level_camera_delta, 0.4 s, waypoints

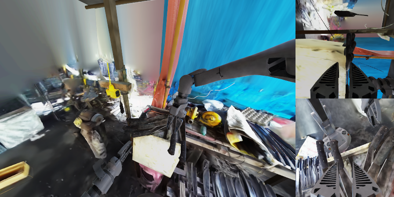R 168 480 408, -17 97 -18, -77 -2 63, 46. L -123 563 343, 44 7 89, 3 -100 6, 37. Base. Camera 563, 0 50 87, 100 0 0

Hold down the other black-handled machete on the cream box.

R409490576498553501501 L505485512500502500505 B500500500
